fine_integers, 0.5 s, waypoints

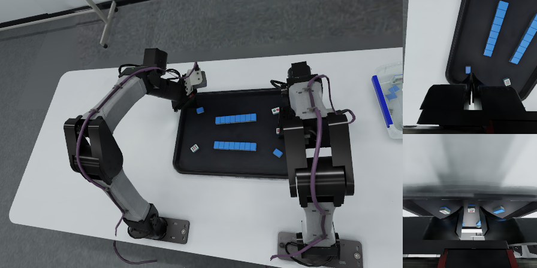R 330 -135 17, 0 13 -99, -100 -4 0, 39. L 399 143 71, 18 -56 -81, -95 -31 0, 0. Camera -12 -196 837, 35 35 -87, 13 -94 -32
32992,-13483,1654,-22009,21049,1452,3886,39942,14343,7051,21771,-15757,6962,0

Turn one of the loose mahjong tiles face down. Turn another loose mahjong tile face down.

32618,-13740,1428,-22168,21229,1576,544,39978,14544,6972,21898,-15830,6913,0
